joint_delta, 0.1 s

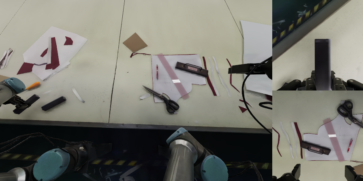R joints 44 -128 111 -96 -71 -42, 368 -414 420, 48 -3 -87, 1 100 -2, 88. L joints 126 -79 120 -131 -90 75, 305 740 56, 0 -1 -100, 62 78 -1, 30. Camera 114 -17 782, 40 2 -92, 3 -100 0

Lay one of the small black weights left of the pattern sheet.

L403497494508499345470
